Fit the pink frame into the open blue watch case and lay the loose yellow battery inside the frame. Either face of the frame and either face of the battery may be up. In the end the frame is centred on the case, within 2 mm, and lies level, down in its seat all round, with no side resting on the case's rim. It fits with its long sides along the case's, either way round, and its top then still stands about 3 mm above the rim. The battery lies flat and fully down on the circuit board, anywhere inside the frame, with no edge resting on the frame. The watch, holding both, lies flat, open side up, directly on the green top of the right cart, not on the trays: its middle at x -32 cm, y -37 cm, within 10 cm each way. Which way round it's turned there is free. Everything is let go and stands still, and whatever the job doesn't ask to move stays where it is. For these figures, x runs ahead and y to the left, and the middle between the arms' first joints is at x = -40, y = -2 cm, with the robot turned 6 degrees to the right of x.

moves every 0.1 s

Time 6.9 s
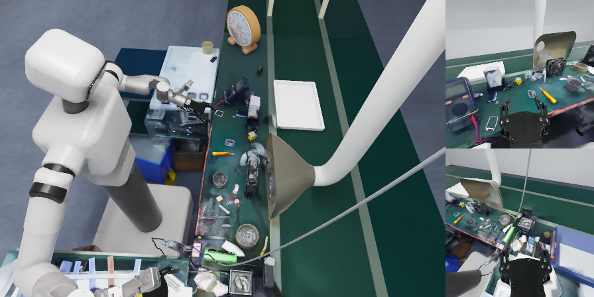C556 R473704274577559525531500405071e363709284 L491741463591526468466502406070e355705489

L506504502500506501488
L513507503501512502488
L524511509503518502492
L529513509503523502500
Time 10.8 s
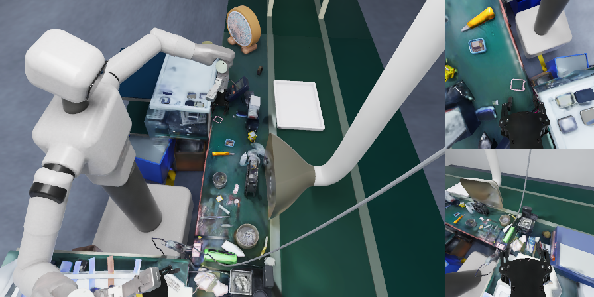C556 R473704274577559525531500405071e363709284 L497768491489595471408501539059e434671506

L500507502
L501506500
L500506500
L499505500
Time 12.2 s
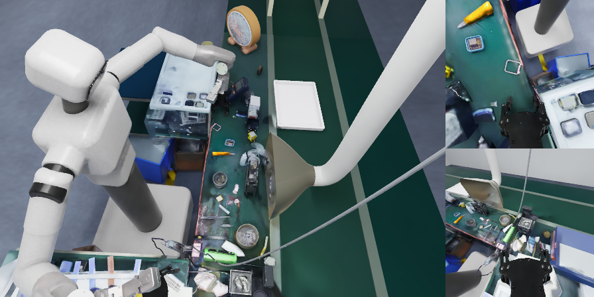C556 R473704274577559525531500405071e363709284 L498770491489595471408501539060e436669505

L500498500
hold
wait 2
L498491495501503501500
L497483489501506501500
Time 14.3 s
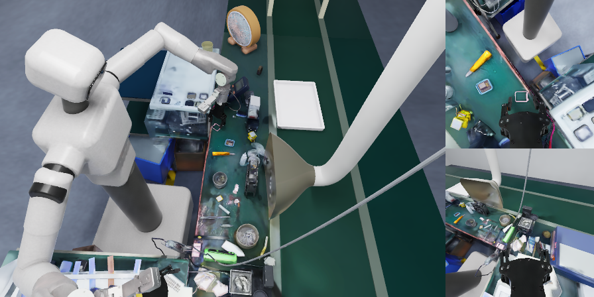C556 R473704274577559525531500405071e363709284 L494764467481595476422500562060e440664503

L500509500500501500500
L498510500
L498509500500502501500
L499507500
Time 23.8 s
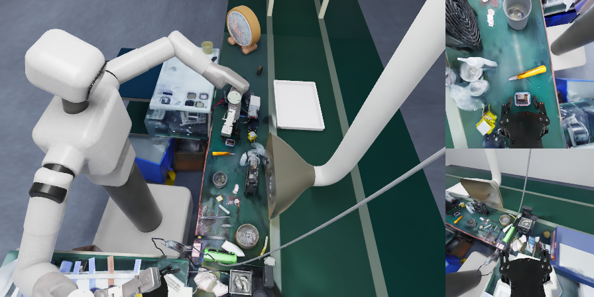C556 R473704274577559525531500405071e363709284 L511768442492595470403499524059e455664487

L499506500
L499505499
L500504500
L500503500
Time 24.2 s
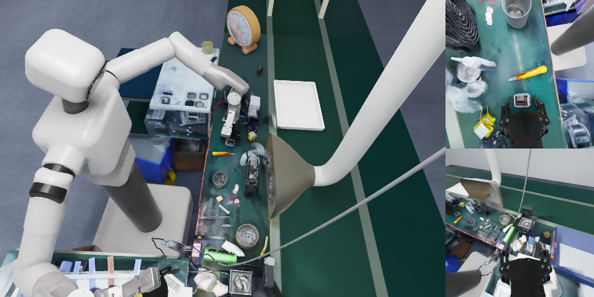C556 R473704274577559525531500405071e363709284 L511770442492595470403499524059e455664487

hold
hold
hold
hold
L500501500500500499475
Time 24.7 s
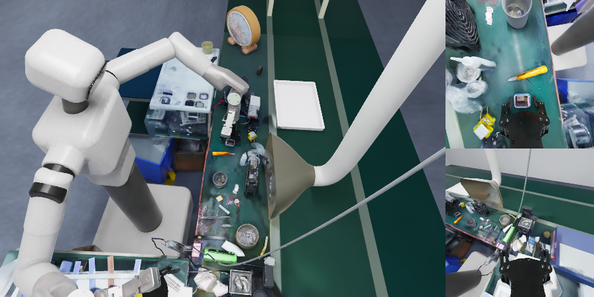C556 R473704274577559525531500405071e363709284 L511770441492595470403499524056e455665487

L500501500500500499475
L499500501500500500483
L500500501500500500492
L500500501500500500492
L500500501500500500492
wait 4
L500493500
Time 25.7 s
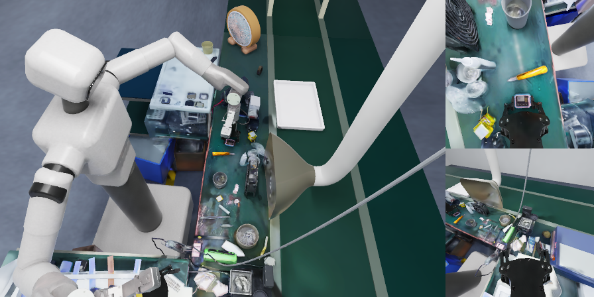C556 R473704274577559525531500405071e363709284 L511770442492595470403500524043e455664487

L500486500
L500469480500498500490
L500455462500497499490
L501447447499498499490
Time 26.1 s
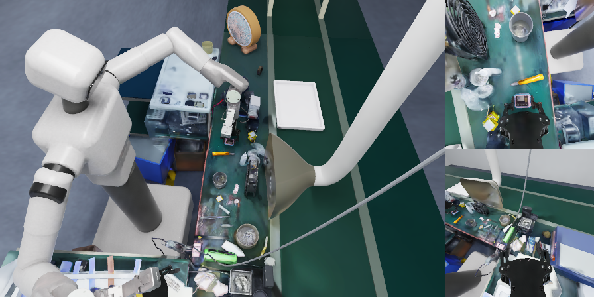C556 R473704274577559525531500405071e363709284 L510758434493595471402499520043e455659487

L501447446500499499490
L501456441500499499490e510488482
L502464436499498499490e514494477
L501481430498498499490
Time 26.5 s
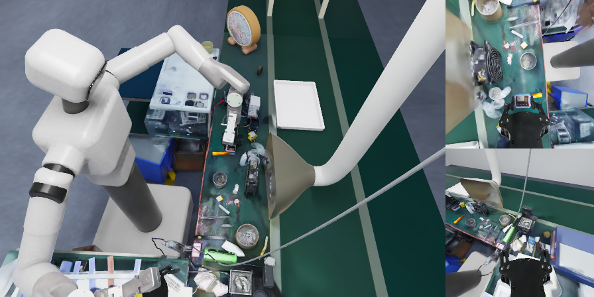C556 R473704274577559525531500405071e363709284 L511743411495595471401500515043e459654479

L502494428499498500490
L501505429499498500490
L502509429499498500490
L492516433499497501490
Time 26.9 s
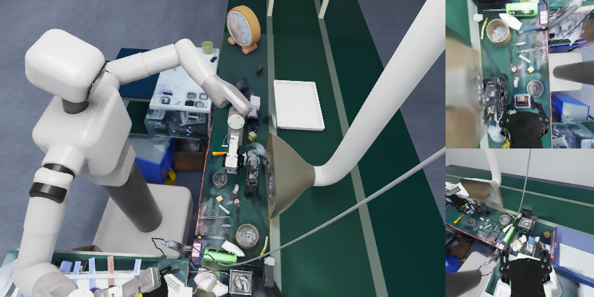C556 R473704274577559525531500405071e363709284 L513744388496595470401500511043e466657464

L484520435499496500490e510529462
L468527447499495501490e505534478
L457529455498494502490
L453529468499495502490
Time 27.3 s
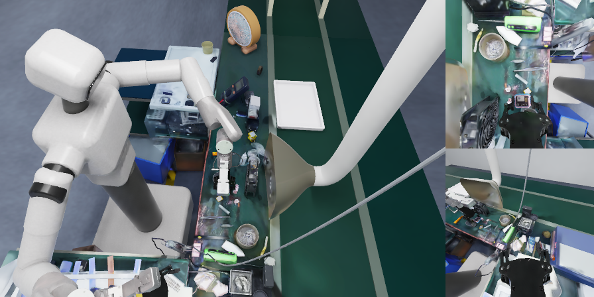C556 R473704274577559525531500405071e363709284 L502755366500595469400501501043e468669453

L454526474499495501490
L462521481500496501490
L468516484500498502490
L479509488
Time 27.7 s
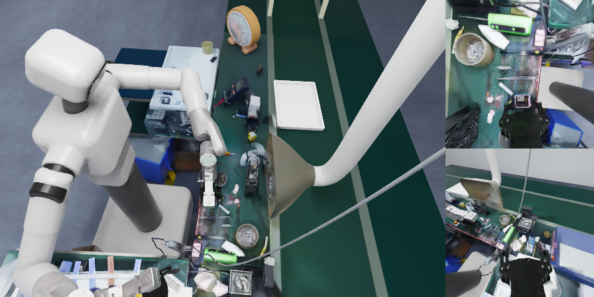C556 R473704274577559525531500405071e363709284 L489763360502595470400500496043e467679452

L485506491499499501490
L492502495e501495497
L494500496e503489497
L501498499
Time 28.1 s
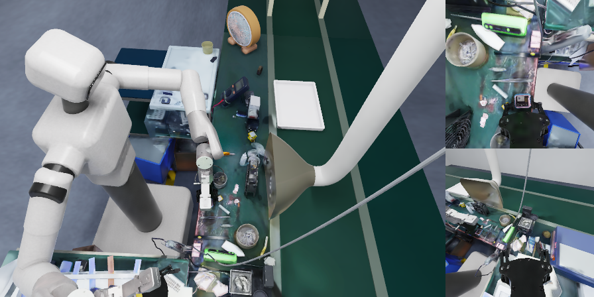C556 R473704274577559525531500405071e363709284 L486764358501595470400499494043e467680451

L500498498
L499498498
L499498498
L499499498
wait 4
L500502498
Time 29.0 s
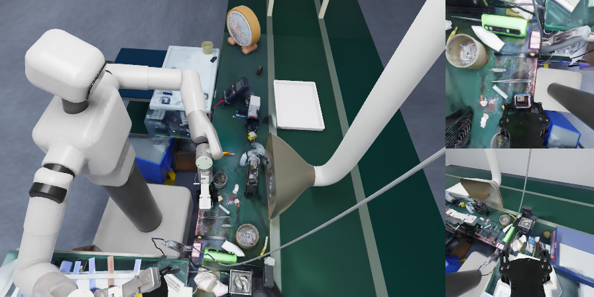C556 R473704274577559525531500405071e363709284 L486764358501595469400500495043e467679450

L500504496
L500507496
L500508497
L500508498e502493493
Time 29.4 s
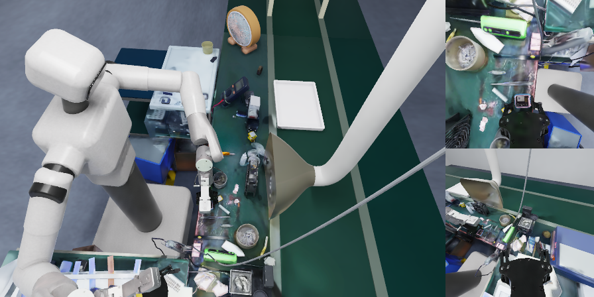C556 R473704274577559525531500405071e363709284 L486766356501595469400499495043e467680449

L499508498e502492493
L502508499
L502506499
L500505500
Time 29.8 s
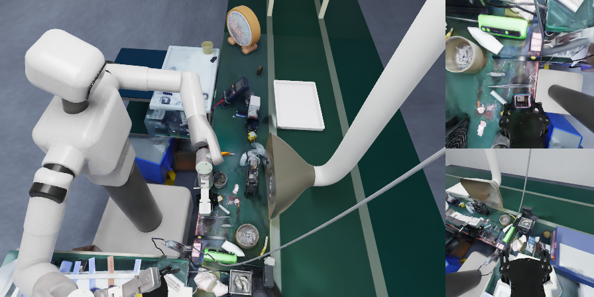C556 R473704274577559525531500405071e363709284 L486768355501595469400500495043e468678446

L500506501
L500506501e501495497
L500505502e501493497
L502503502
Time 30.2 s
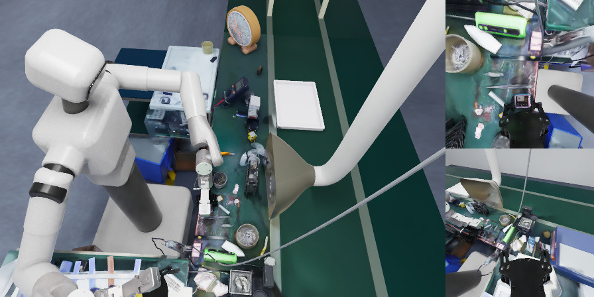C556 R473704274577559525531500405071e363709284 L486770355501595469400499495043e468677445

L502503502
L501503501
L501503501
L500504501
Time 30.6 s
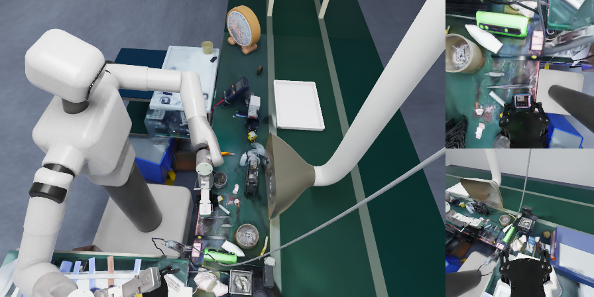C556 R473704274577559525531500405071e363709284 L486770355501595469400500495043e468677445

L499505501
L500505501
L500500500
L500500500
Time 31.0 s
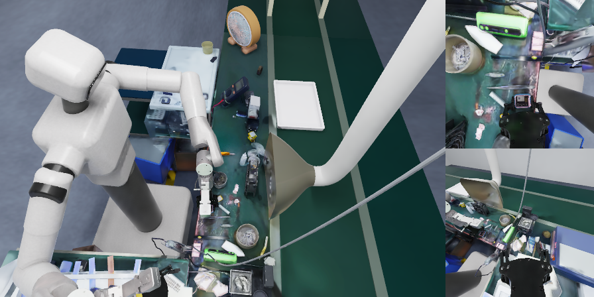C556 R473704274577559525531500405071e363709284 L486770354501595469400500495043e468677445

hold
hold
hold
hold
R503508513500497501470 L500501501500500500515
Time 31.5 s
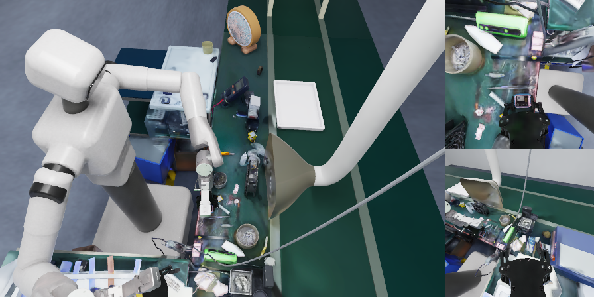C556 R473705275577559525531500405066e363709284 L486770354501595469400500495044e468677445

R507515526499493502470 L500500501500500500515
R512525543498488504479 L500500501500500500512
R515531553498485504495e501490490
R515534559497481505500e505483481 L500492500
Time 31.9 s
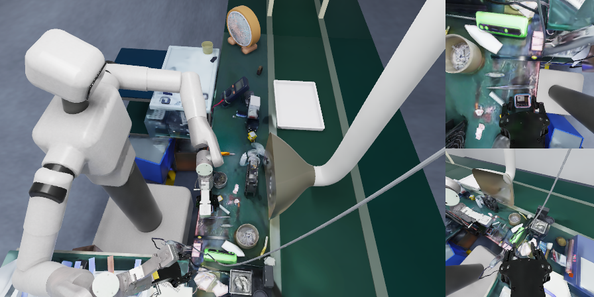C556 R478715292569563536547499412041e365708282 L486770355501595469400500495056e468676446

R512538558494479507500 L500484500
R513535554493476506500 L507469518496497499500
R514529549493475505500 L513459537494494499500e497475552
R514526543492475504500 L520461555495492499500e492472562
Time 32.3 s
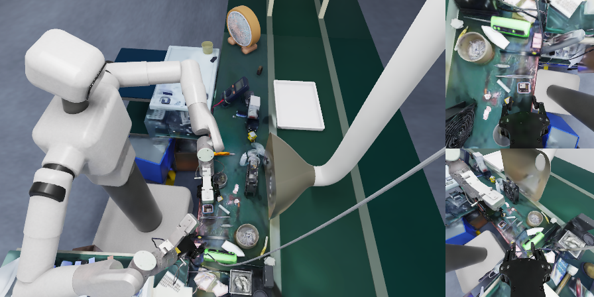C556 R483729314548572551574498432041e375701273 L489758364503594465401499490056e467671458

R513522540491475504500e549473477 L518466558497493498500
R514520538491475503500e555478484 L514477564500493500500
R516519534491475502500 L512483565502494500500
R517517536491475502500 L513487567504494500500
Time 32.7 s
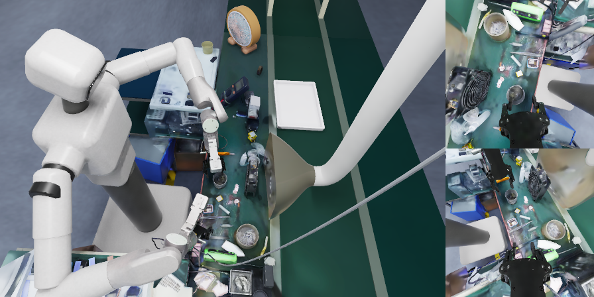C556 R486741329523581554593498463041e396696269 L494749389506594466402499481056e460662479

R518516540492476502500 L512488568504494500500
R518515542492476501500e560497518 L510489567502493500500
R516516541491476500500e559492521 L507489566500493499500
R516515537488475499500 L499490559495493498500
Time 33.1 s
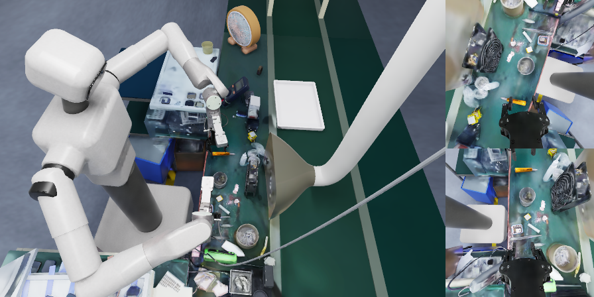C556 R490750344503588547600498497041e418696277 L497745415509594468404500473056e447658495

R515515537488476498500 L493490552490492497500
R514515539488477497500 L489493540489493497500
R513516535487477497500 L489495530490494497500
R512513532488478496500 L490497518492496497500e465512519
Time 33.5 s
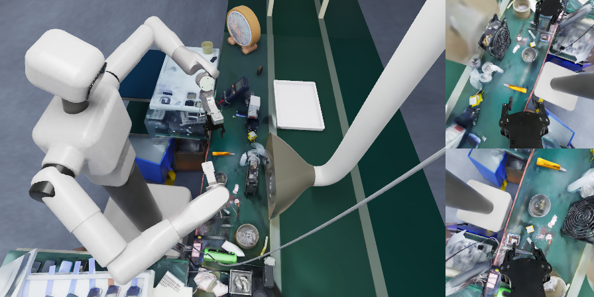C556 R494758358493595530595498530041e436691289 L494743430517588456406500465056e429660509

R512512528489480496500 L493498513495497498500e474510512
R509509523491485497500e528483529 L496499506497499500500
R507507518492488498500e523483525 L498500502
R506503511495492498500
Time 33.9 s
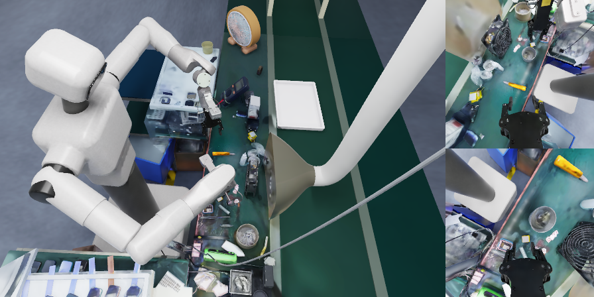C556 R497762366491598517587500549041e446686300 L492742432518587453407500464056e424662512

R505502508497495499500
R503501504
R501501502e507484503
Re506484500
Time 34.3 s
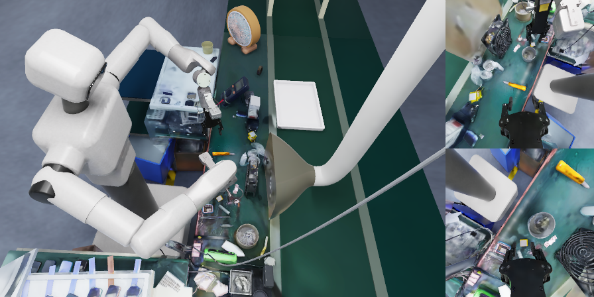C556 R497763368490598516586500551041e449683302 L492742432518587453407500464056e423662512

R504498496
R503498498
hold
hold
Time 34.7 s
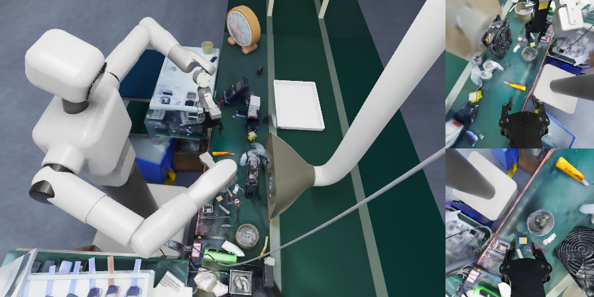C556 R498762367491598515586500552041e449681302 L492742432518587453407500464056e423662512

hold
hold
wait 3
R501501500
R501503500
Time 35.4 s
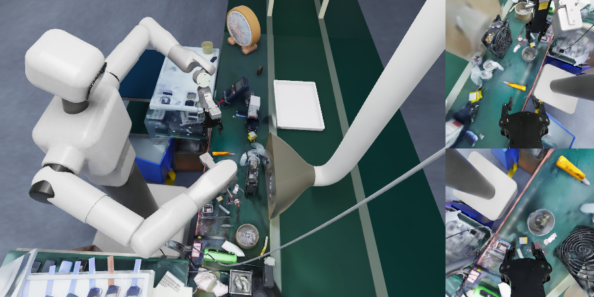C556 R498763367491598515586500551041e450681302 L492742432518587453407500464056e423662512

R501504500
R500505501e505487503
R500505501e506484503
R504502497
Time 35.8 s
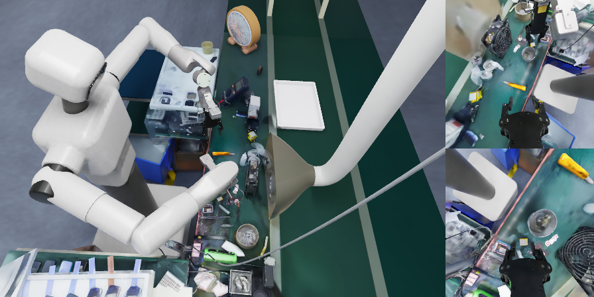C556 R498765367491598515586500551041e451678303 L492742432518587453407500464056e423662512

R504502500
R500503501
R499504501e504490503
R499505501e504488504
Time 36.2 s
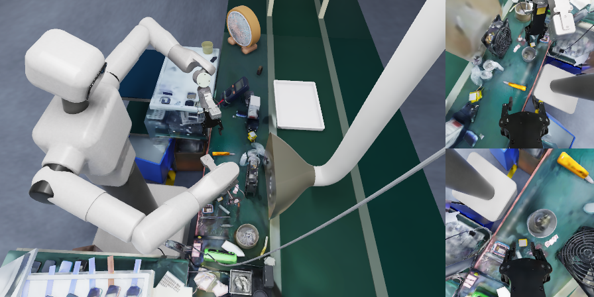C556 R498766367490598516586500551041e451676304 L492742432518587453407500464056e423662512

R503503498
R503502500
R501504501
R500505501
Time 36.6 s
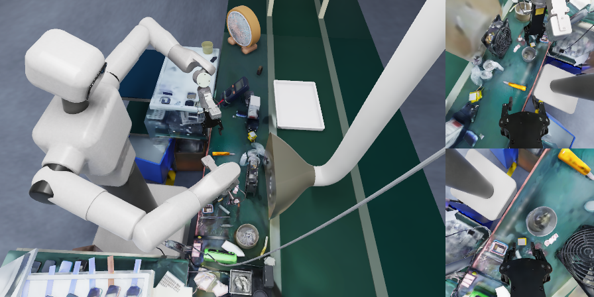C556 R500767367491598515586500551041e452674305 L492742432518587453407500464056e423662512

R499504501e503492504
R498504501e504491504
R501502499
R501503501
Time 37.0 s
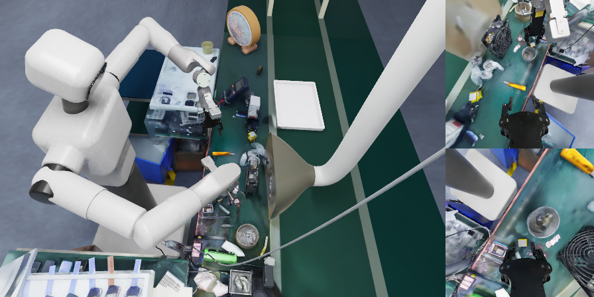C556 R499768367491598515586500551041e453673306 L492742432518587453407500464056e423662512

R500504501
R499504501
R498504501
R498504501e503494504
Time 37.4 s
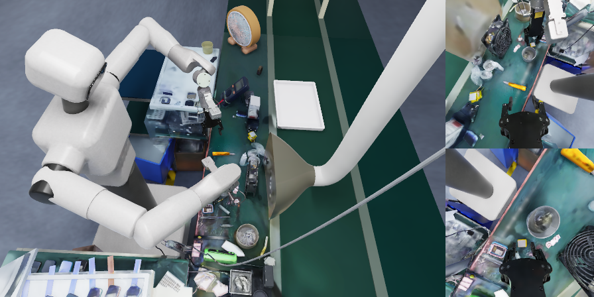C556 R499770367491598516586500551041e453673306 L492742432518587453407500464056e423662512

R498505501e503494505
R501503500
R501503501
R500500500
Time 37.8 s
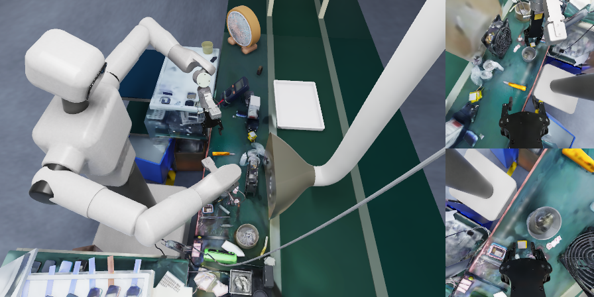C556 R499770367491598515586500551041e454672307 L492742432518587453407500464056e423662512

R500500500
hold
hold
R500501500500500500473
R500501500500500500473
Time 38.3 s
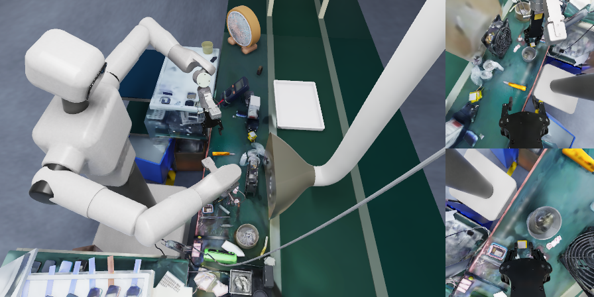C556 R499770367491598515586500551028e454672307 L492742432518587453407500464056e423662512

R500501500500500500482
R499501501500500500492
R499501501500500500492
R499501501500500500492
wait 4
R499495500
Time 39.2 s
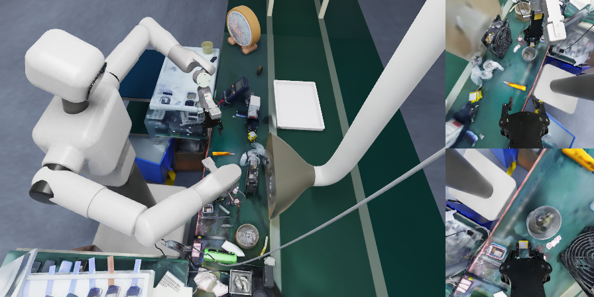C556 R499770367491598515586500551024e454671307 L492742432518587453407500464056e423662512

R499489500
R495481493500507500490
R494474485500514500490
R488480476500518500490
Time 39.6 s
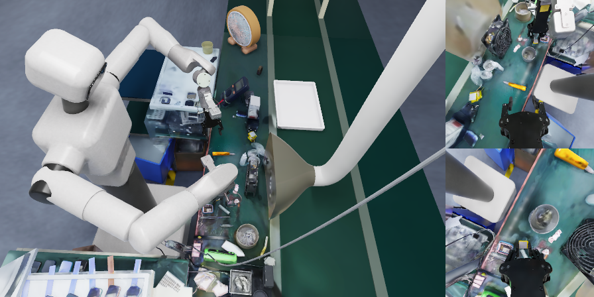C556 R496764364492598516592501540024e451668300 L492742432518587453407500464056e423662512

R485487472500520499490
R481494471500519499490
R482496473501517500490
R485498478501514500490
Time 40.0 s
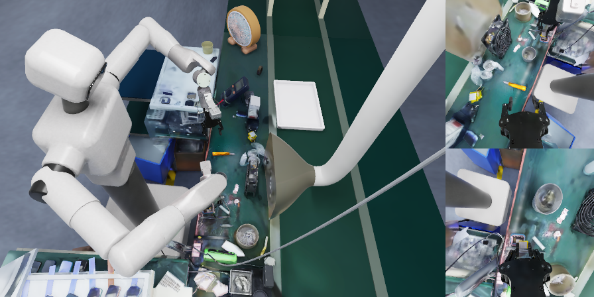C556 R490762355497598517598500518024e444667288 L492742432518587453407500464056e423662512

R489499482500511500490
R492499489500507500490
R495499492500505500490
R498498496
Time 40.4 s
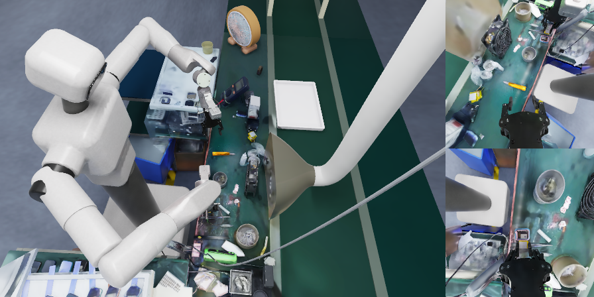C556 R486762350499599517600500506024e440667283 L492742432518587453407500464056e423662512

R500498498
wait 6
R500501502
R500503505
R500504507
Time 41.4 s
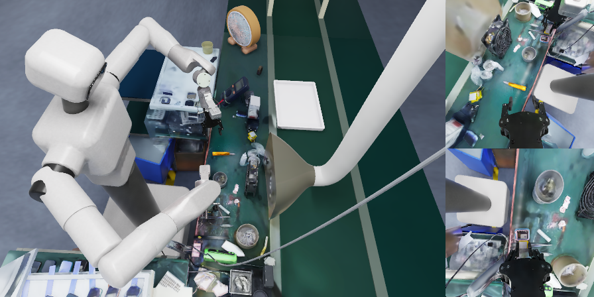C556 R486762350499599517600500505023e440668283 L492742432518587453407500464056e423662512

R499505507
R499504506
R499504505
R500504505500499500490
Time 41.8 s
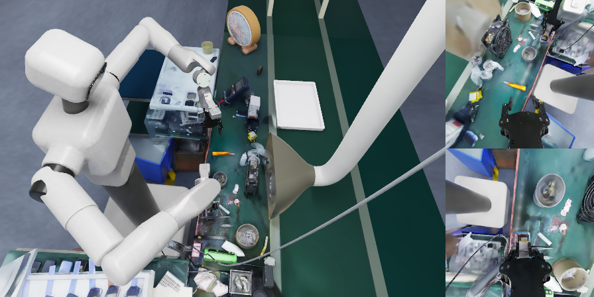C556 R486763352499599517600500506023e441669284 L492742432518587453407500464056e423662512

R500504504
R500503504
R500504503
R500505502
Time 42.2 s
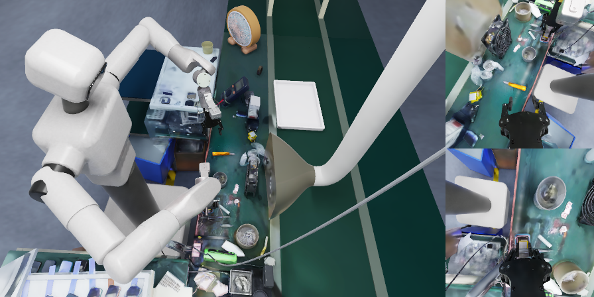C556 R486764354499598517600500506023e441669285 L492742432518587453407500464056e423662512

R500506502
R500506502
R500505502
R500505502
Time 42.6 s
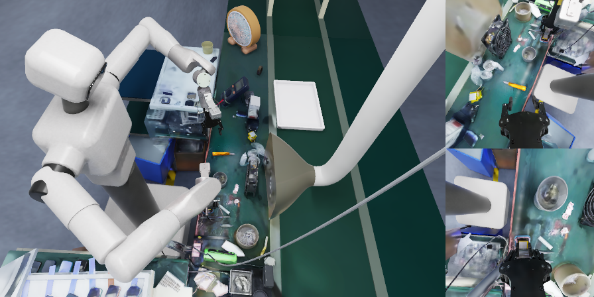C556 R486766354499598517600500506023e442670286 L492742432518587453407500464056e423662512

R500504501
R499505500
R500505500
R499504500
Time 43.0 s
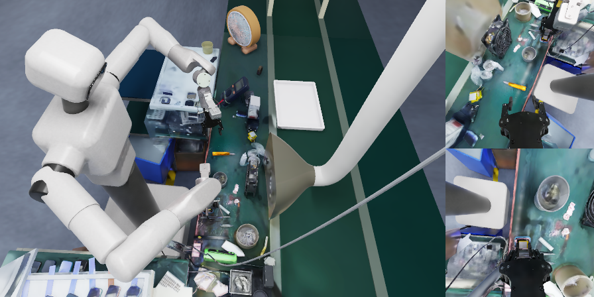C556 R486767355499598517600500506023e442671286 L492742432518587453407500464056e423662512

R500503500
R500502500
R500502500
R499502500
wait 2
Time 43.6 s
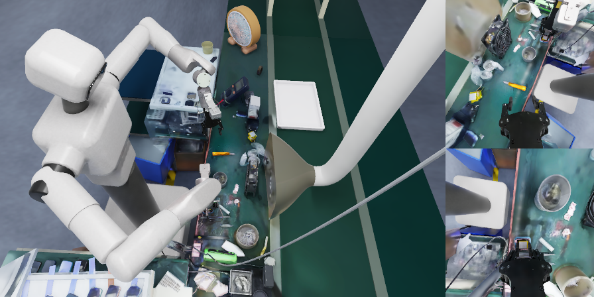C556 R486767355499599517600500506023e442671286 L492742432518587453407500464056e423662512

hold
hold
R500500500500499500540
R500499500500499500540
R500499500500500500531
